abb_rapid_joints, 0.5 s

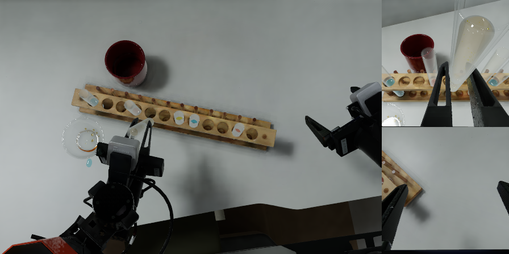R joints 6 84 -23 -25 14 -13, 313 -251 168, 70 33 -63, 42 -91 -1, 94. L joints -48 105 -19 -75 28 -5, 314 90 193, 91 -33 -25, -33 -94 2, 17. Camera 178 23 935, 17 -2 -99, -12 -99 0
T_ROB_R: MoveAbsJ [6.2,83.5,-23.1,-24.6,14.2,-12.9], vmax, fine, tool0;
T_ROB_R: g_MoveTo 94.2;
T_ROB_L: MoveAbsJ [-47.8,104.7,-18.7,-74.7,28.3,-5.3], vmax, fine, tool0;
T_ROB_L: g_MoveTo 16.9;

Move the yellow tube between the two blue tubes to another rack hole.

T_ROB_R: g_MoveTo 94.8;
T_ROB_L: MoveAbsJ [-50.5,109.6,-26.3,-71.3,31.2,-6.0], vmax, fine, tool0;
T_ROB_L: g_MoveTo 2.1;
